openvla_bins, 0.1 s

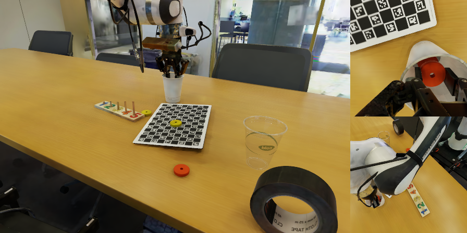R -10 -145 906, 3 86 50, -86 -23 45, 37. Camera 352, 1 -90 -43

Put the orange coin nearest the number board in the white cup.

128 128 128 128 128 128 0
